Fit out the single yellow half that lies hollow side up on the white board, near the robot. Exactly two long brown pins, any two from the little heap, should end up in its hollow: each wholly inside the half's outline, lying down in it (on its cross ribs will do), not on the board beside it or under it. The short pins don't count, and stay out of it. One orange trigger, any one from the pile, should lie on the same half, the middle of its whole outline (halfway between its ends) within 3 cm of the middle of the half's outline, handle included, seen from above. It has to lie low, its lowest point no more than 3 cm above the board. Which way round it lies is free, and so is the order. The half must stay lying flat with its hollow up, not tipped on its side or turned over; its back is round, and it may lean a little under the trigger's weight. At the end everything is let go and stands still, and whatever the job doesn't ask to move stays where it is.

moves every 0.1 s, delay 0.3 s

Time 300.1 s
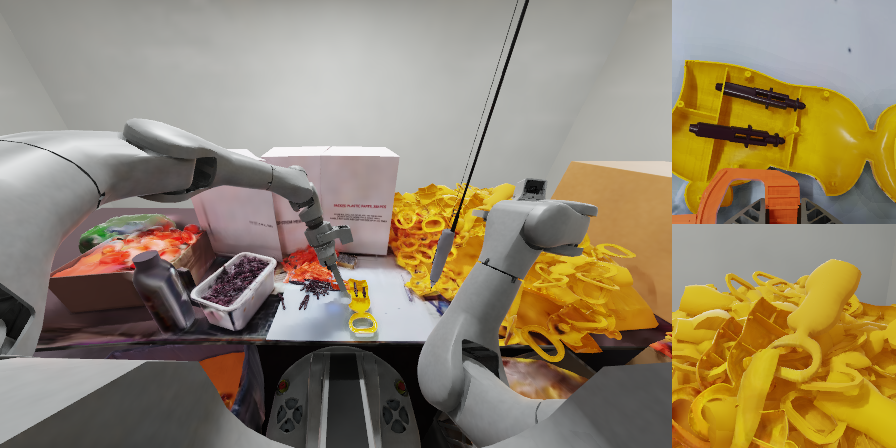C528 R630567391546535582587499451119e538583289 L506626373535593487515481403015e438502327 E500527

L503497500
L503497500
L503498500
L503498500
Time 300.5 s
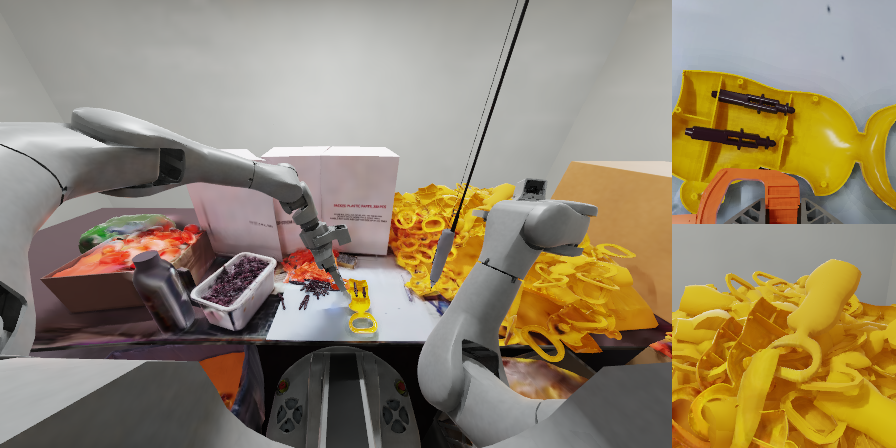C528 R630567391546535582587499451119e538583289 L506624371538592493516486402015e428499324 E500527

L503498500
L503498500
L503498500
L502498500
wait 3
L509500488504501498490
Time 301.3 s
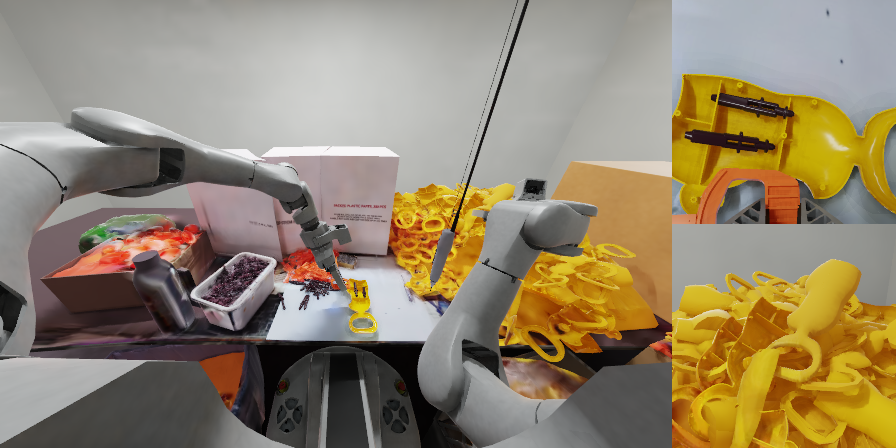C528 R630567391546535582587499451119e538583289 L506624371538592493516486402015e427499324 E500527

L518500475508503496490
L520500467509504495490
L520501468507503494490
L521503468504503494490
L520505469503503495490
L513503479502502496490e489513497
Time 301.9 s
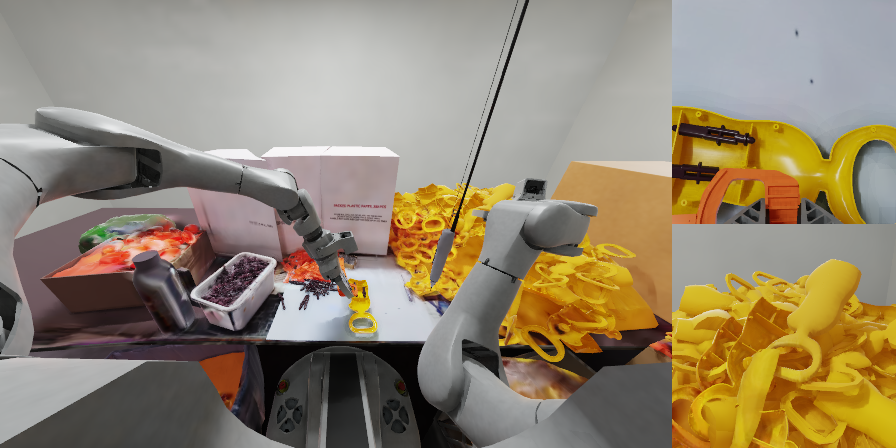C528 R630567391546535582587499451119e538583289 L513624363543590501512496401015e420499321 E500527

L509507484500502497490e492515499
L505515488500502498490
L506515488
L506511490500501498490
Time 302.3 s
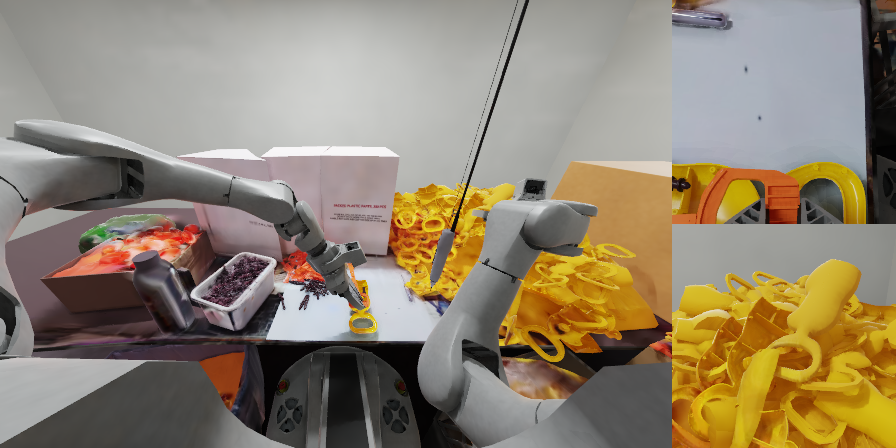C528 R630567391546535582587499451119e538583289 L520625353549587503508499400015e415502319 E500527

L505510491
L503509494
L503507495501501499490
L502506495
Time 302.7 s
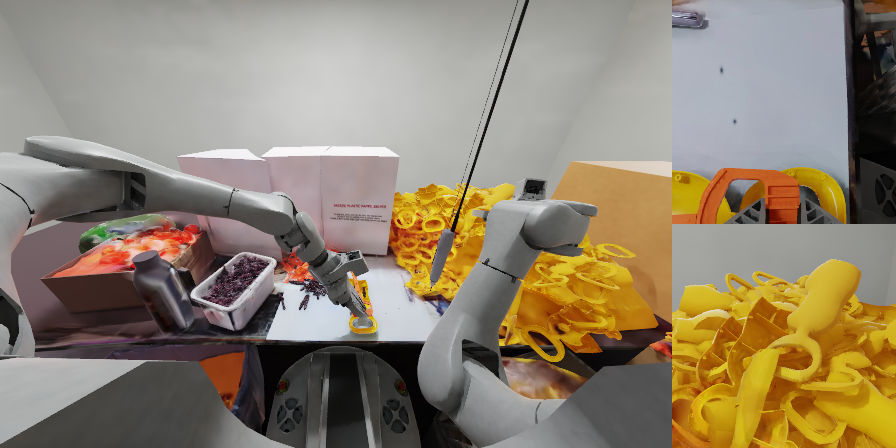C528 R630567391546535582587499451119e538583289 L522629349551586502507498400015e414507320 E500527

L500507497
L499508499
L499508500
L500506501
